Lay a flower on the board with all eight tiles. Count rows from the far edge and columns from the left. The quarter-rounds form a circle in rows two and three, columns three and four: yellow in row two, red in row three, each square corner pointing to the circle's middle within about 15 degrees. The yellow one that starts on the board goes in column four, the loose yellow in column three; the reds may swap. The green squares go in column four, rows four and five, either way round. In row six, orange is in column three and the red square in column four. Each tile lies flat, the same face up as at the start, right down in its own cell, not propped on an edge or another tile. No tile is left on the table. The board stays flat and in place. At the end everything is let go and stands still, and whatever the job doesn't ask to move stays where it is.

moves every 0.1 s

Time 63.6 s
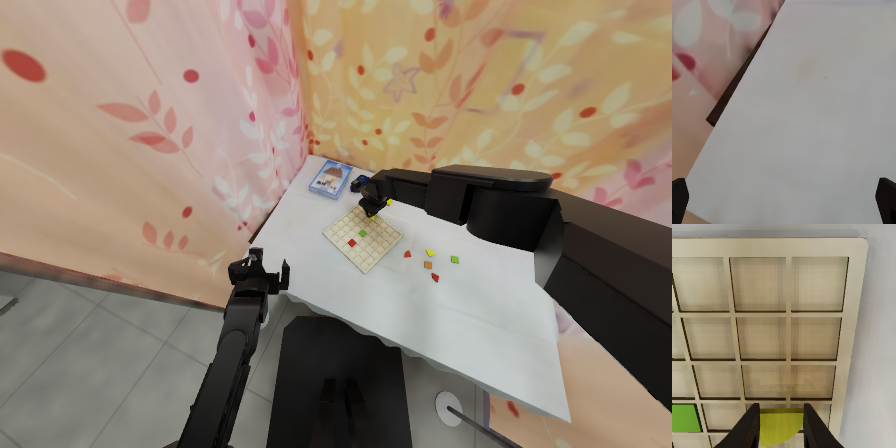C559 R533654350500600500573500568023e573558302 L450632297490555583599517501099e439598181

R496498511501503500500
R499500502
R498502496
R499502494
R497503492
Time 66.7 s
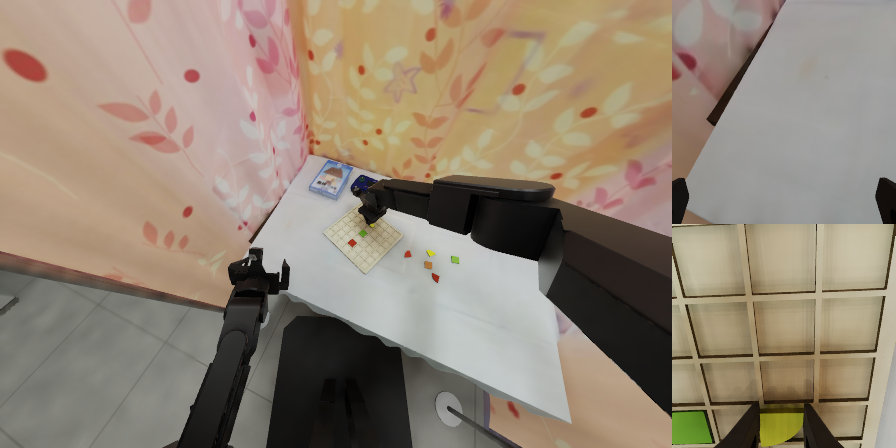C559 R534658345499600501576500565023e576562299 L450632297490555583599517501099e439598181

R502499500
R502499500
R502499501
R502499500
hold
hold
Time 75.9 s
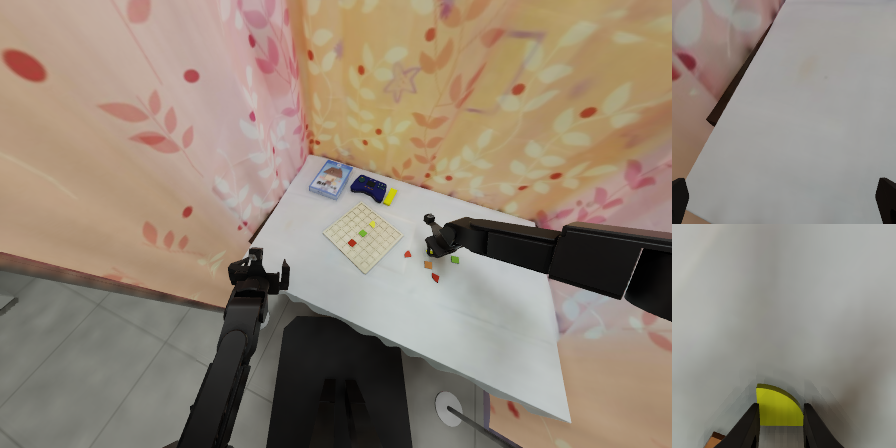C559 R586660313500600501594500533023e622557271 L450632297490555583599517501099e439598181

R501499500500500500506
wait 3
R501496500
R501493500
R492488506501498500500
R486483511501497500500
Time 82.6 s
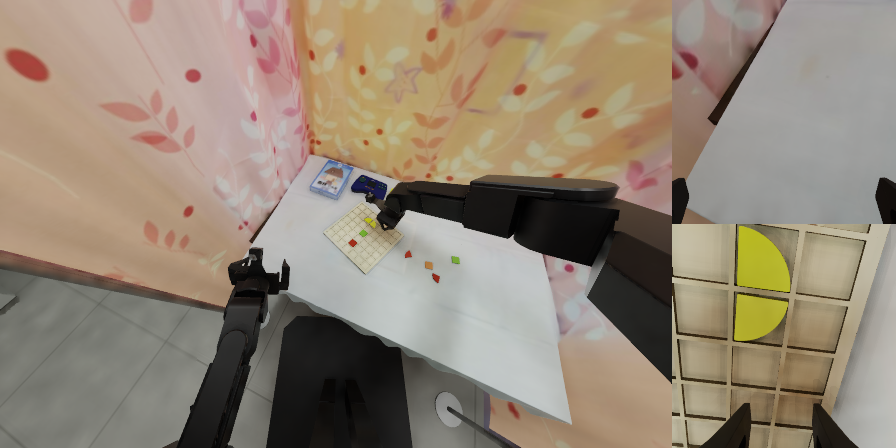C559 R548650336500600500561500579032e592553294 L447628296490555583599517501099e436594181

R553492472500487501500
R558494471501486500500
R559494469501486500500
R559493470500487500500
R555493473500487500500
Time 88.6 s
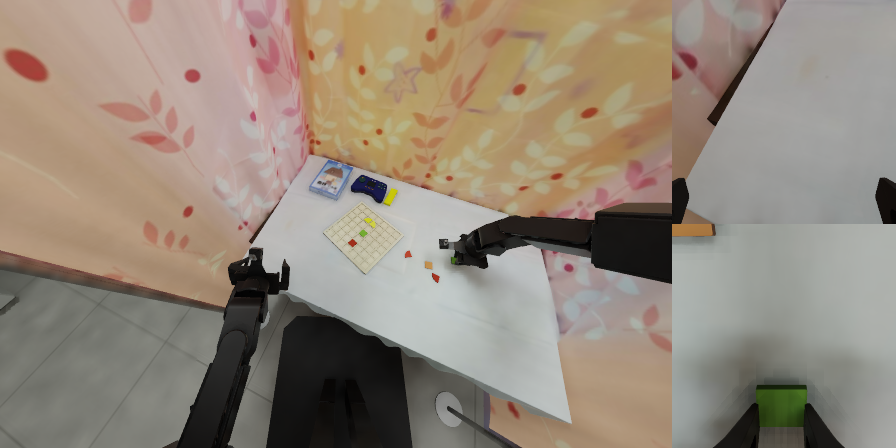C559 R607659306499600500522500598023e626544274 L450632297490555583599517501099e439598181

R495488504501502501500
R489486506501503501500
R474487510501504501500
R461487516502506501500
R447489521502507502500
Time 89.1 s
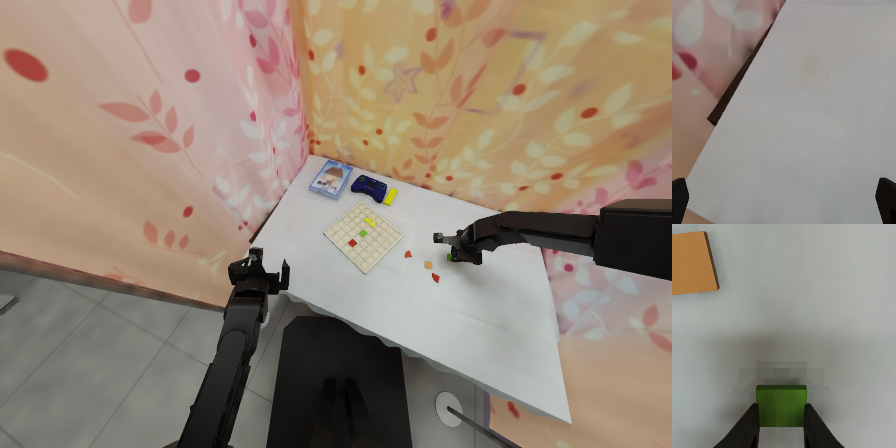C559 R599655308502600499532501595023e625544275 L450632297490555583599517501099e439598181

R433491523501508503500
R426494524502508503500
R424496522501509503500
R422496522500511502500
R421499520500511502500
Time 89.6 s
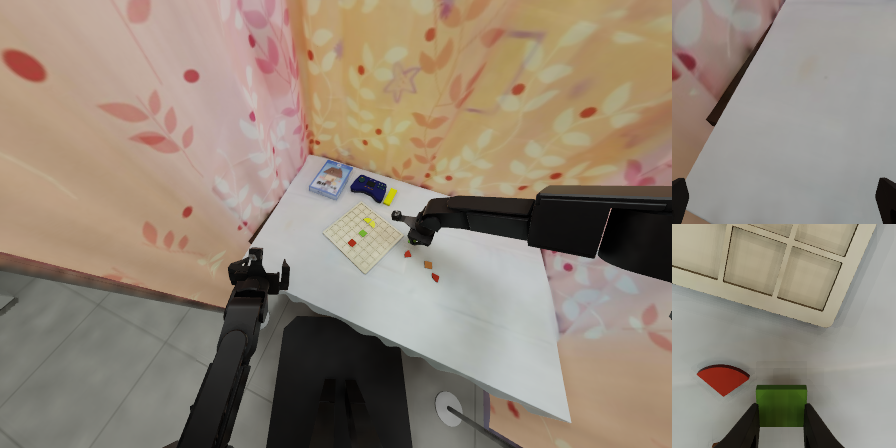C559 R565652322501600501551499586023e611551287 L450632297490555583599517501099e439598181

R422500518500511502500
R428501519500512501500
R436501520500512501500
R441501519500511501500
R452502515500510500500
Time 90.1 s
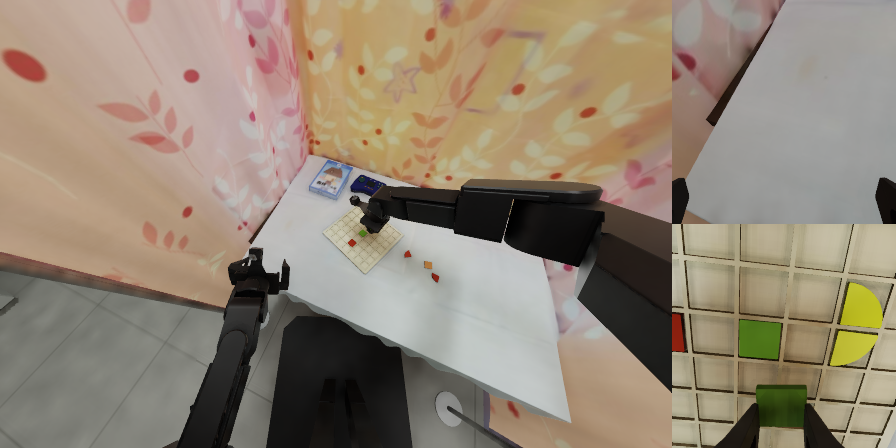C559 R531650332499600502566499575023e588560297 L450632297490555583599517501099e439598181

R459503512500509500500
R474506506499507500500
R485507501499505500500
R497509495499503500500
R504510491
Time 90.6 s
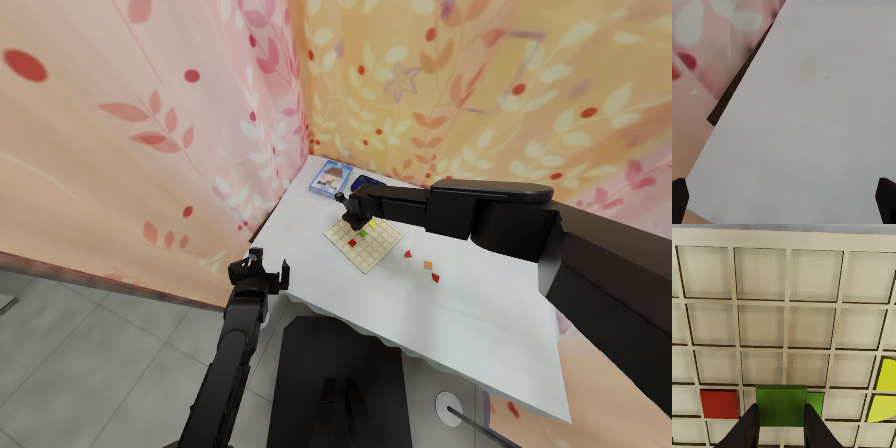C559 R519652334499600501571500570023e576563299 L450632297490555583599517501099e439598181

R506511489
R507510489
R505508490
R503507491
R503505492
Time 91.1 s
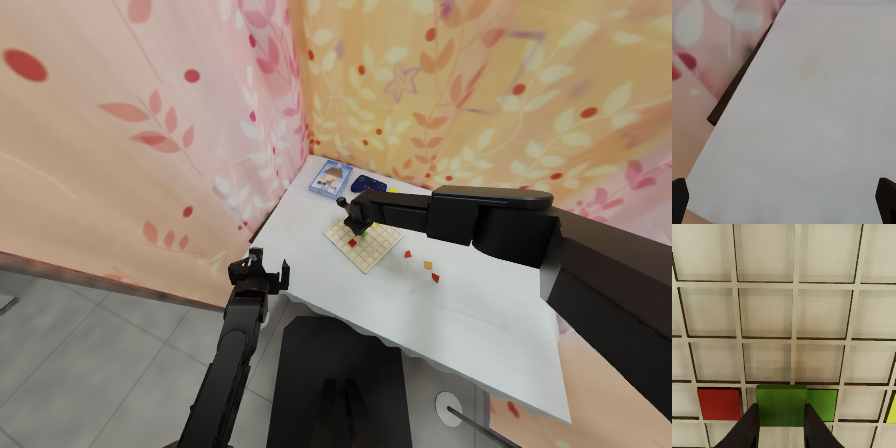C559 R520655331499600501572500569023e578565297 L450632297490555583599517501099e439598181

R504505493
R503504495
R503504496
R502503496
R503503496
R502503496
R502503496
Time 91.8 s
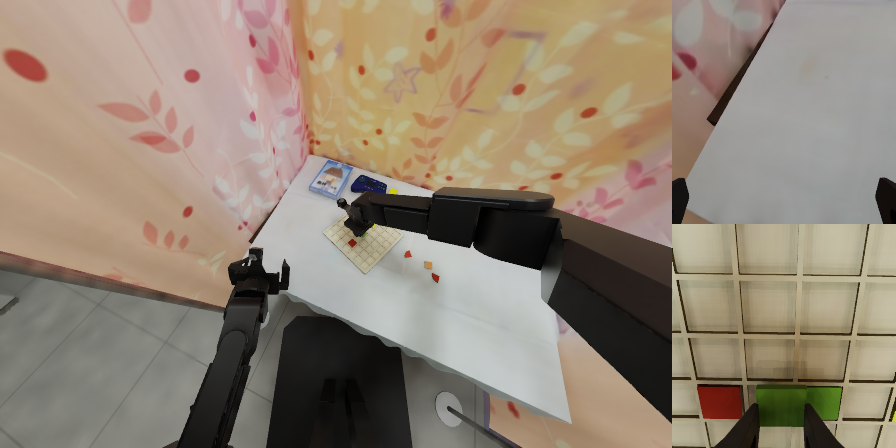C559 R521655330499600501572500569023e578565297 L450632297490555583599517501099e439598181

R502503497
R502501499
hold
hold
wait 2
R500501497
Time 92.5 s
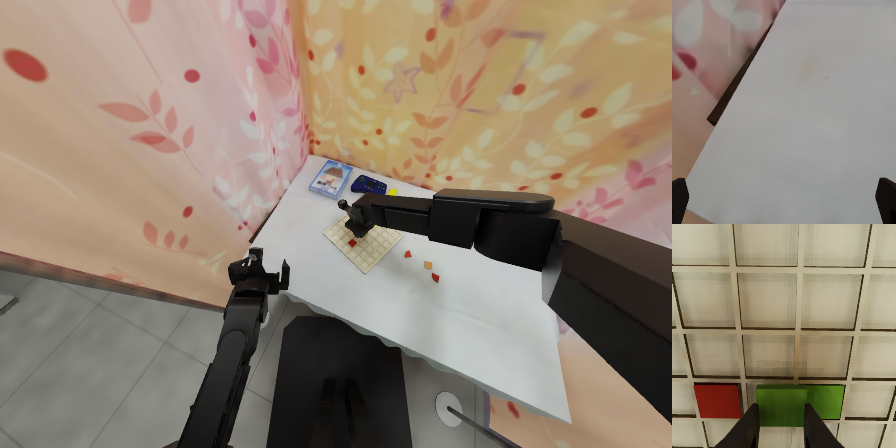C559 R521656330499600501572500569023e579566296 L450632297490555583599517501099e439598181

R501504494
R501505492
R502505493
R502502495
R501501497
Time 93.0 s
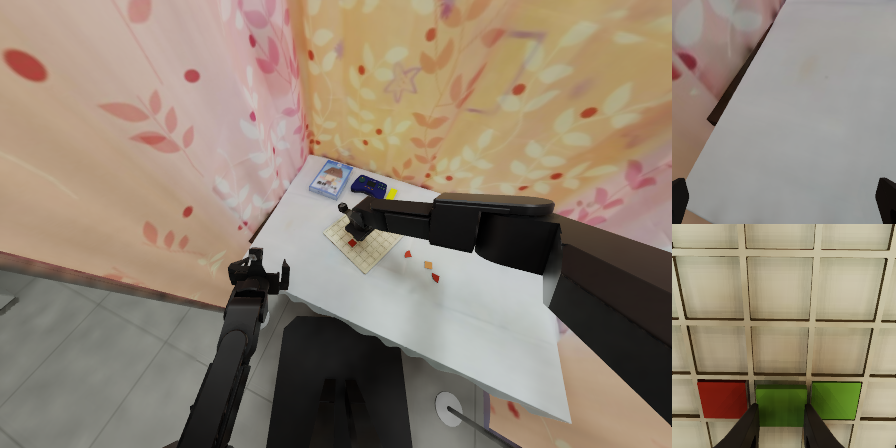C559 R522658327499600501572500569023e579567295 L450632297490555583599517501099e439598181

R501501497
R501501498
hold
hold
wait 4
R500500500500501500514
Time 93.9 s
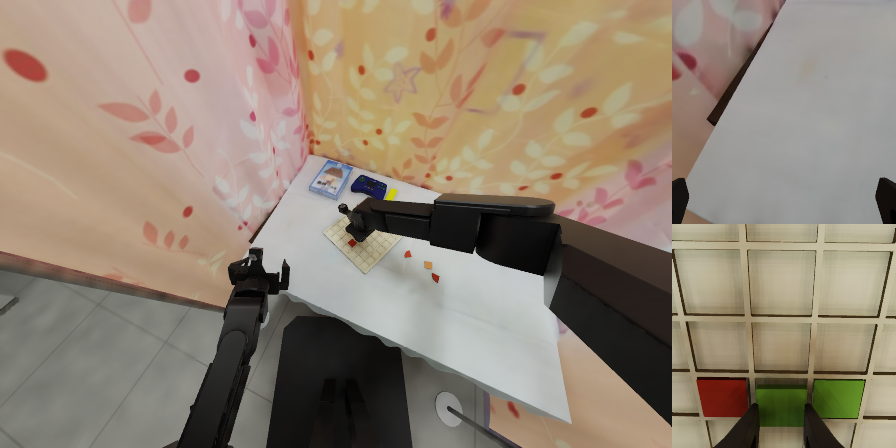C559 R522658327499600501572500569025e579567295 L450632297490555583599517501099e439598181

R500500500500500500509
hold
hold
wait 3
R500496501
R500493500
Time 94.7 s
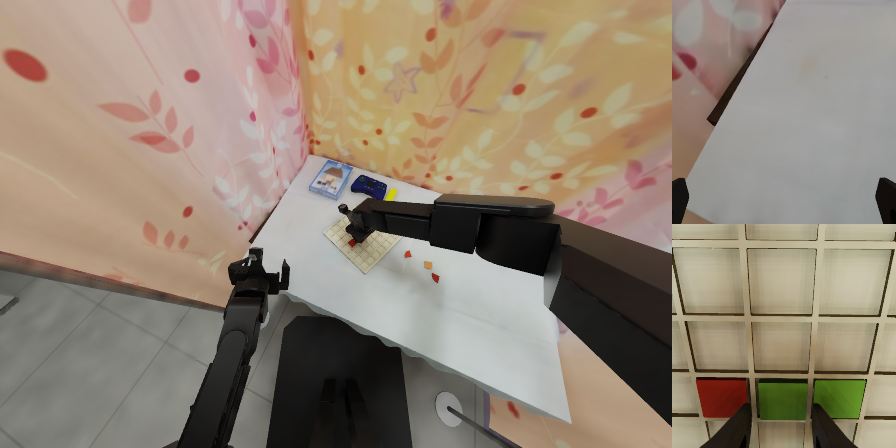C559 R522658326499600501572500569032e581567295 L450632297490555583599517501099e439598181

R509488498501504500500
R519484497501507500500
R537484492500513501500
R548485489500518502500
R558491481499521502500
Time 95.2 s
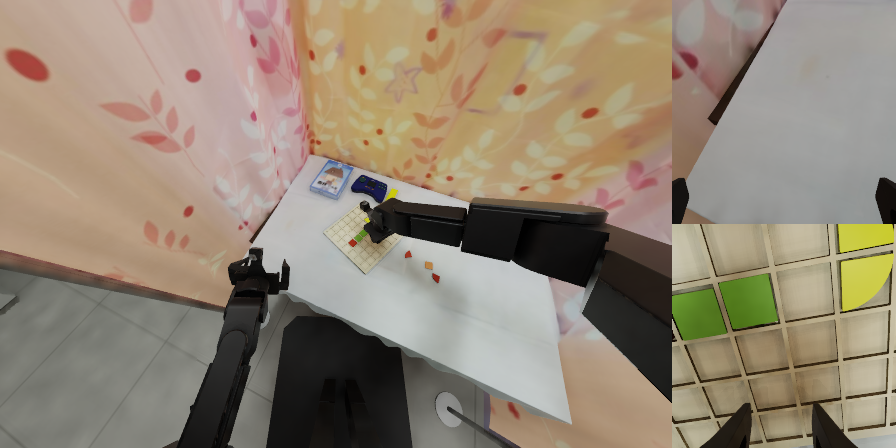C559 R538649322501600502586498551032e593561288 L447628296490555583599517501099e436594181

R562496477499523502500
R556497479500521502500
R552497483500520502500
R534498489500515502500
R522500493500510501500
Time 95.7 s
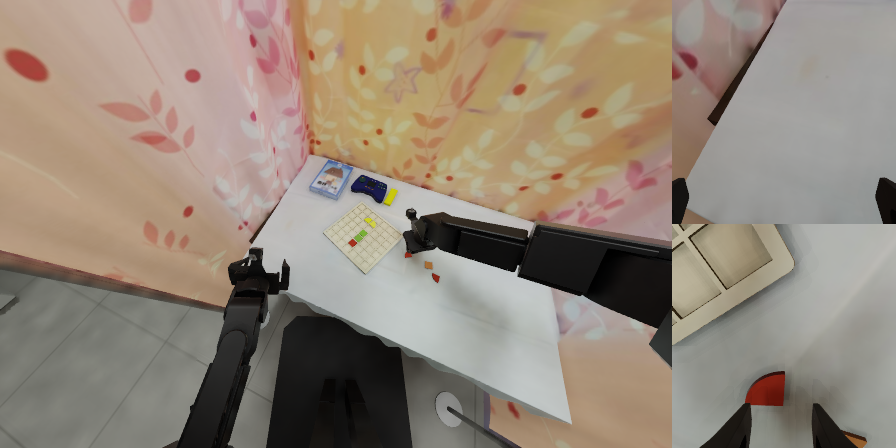C559 R568654313502600501598498519032e616564274 L450632297490555583599517501099e439598181

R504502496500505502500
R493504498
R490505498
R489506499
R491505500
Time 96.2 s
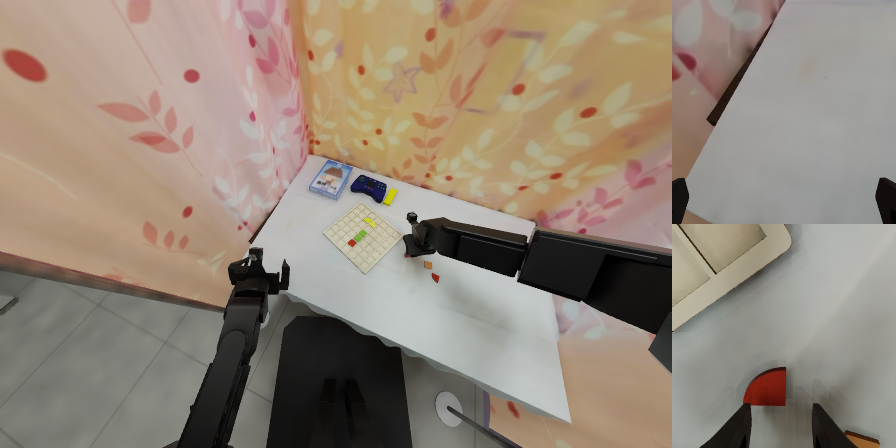C559 R567657311500600501598500517032e616566272 L450632297490555583599517501099e439598181

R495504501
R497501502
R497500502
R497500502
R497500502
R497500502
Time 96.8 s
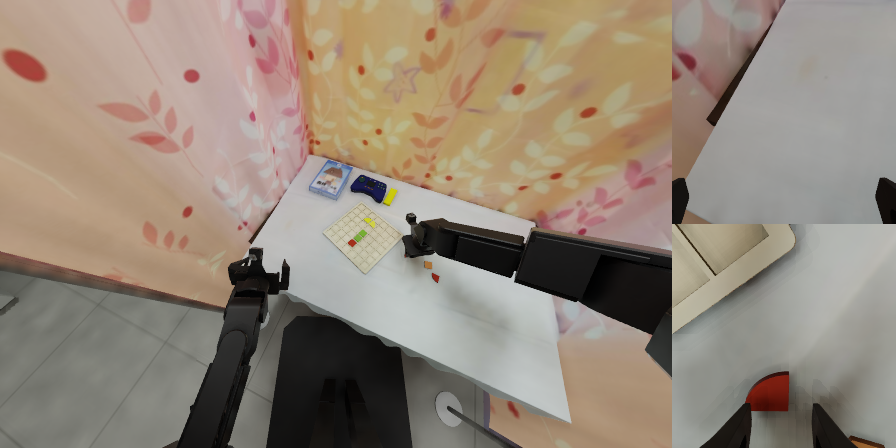C559 R567658311500600501599499517032e615566272 L450632297490555583599517501099e439598181

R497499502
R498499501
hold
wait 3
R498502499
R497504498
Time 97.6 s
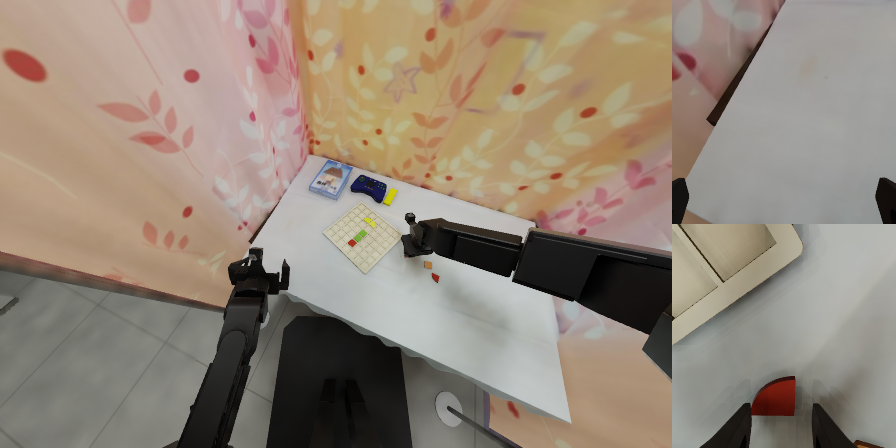C559 R566658311500600501599500516032e614567272 L450632297490555583599517501099e439598181

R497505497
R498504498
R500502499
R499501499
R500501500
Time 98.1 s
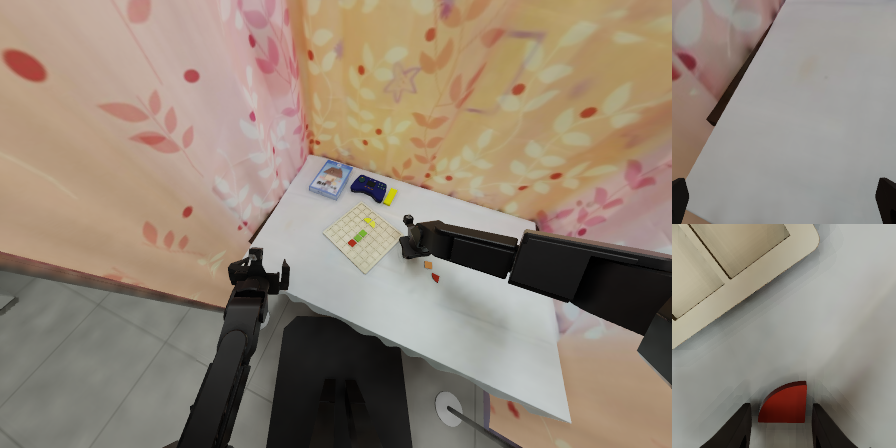C559 R565660311500600501599500516032e613568272 L450632297490555583599517501099e439598181

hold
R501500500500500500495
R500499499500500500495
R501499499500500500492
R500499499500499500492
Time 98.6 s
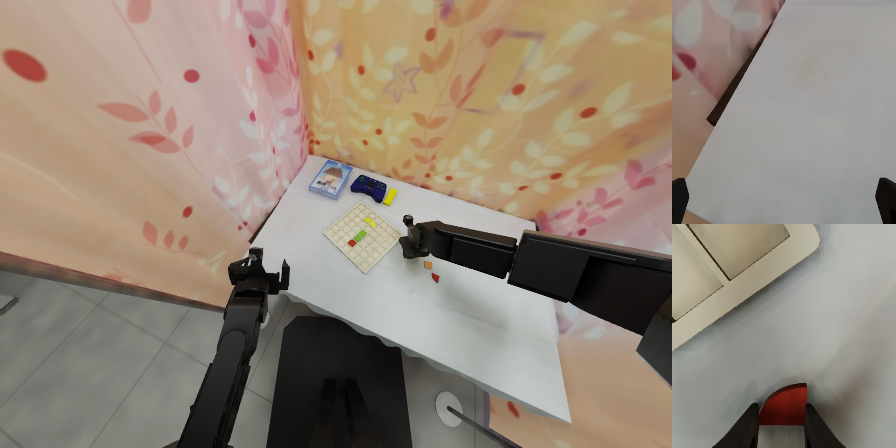C559 R565660311500600501599500516023e613568272 L450632297490555583599517501099e439598181

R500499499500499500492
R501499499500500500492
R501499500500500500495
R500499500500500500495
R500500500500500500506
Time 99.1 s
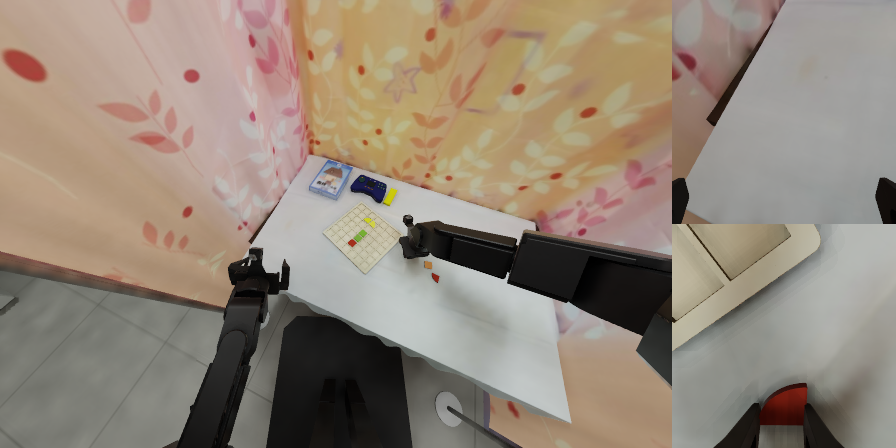C559 R565660311500600501599500516023e613568272 L450632297490555583599517501099e439598181

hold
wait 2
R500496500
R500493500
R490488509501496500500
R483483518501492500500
